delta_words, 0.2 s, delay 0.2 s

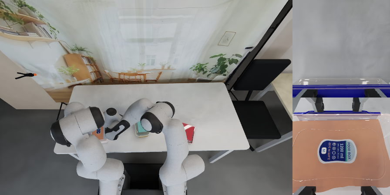R -351 1167 491, -38 93 -5, -14 0 99, 49. L -480 1169 470, 12 99 3, -16 -1 99, 50. Camera 1255, -1 82 57, 100 1 0

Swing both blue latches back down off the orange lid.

R left 1 down 26 away 5 tipaway 0 open 2 L left 4 down 17 away 2 tipaway 0
